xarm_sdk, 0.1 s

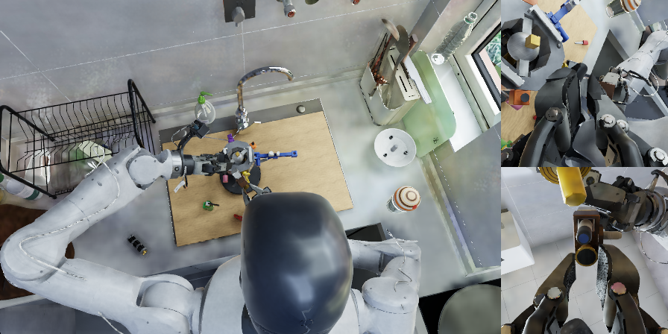R 324 73 247, 63 58 52, -55 80 -23, 19. L 383 128 285, 17 -87 -47, -52 -48 71, 0. Camera 50 48 1243, 32 1 -95, 1 -100 -1
right.set_servo_cartesian([323.7, 73.1, 246.9, -23.5, 55.6, 14.9])
right.set_gripper_position(135)
left.set_servo_cartesian([382.6, 127.9, 285.2, 123.5, -32.0, -8.2])
left.set_gripper_position(0)

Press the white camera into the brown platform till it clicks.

right.set_servo_cartesian([323.6, 73.0, 246.9, -23.4, 55.7, 15.1])
right.set_gripper_position(0)
left.set_servo_cartesian([379.3, 124.0, 282.1, 123.6, -32.0, -8.4])
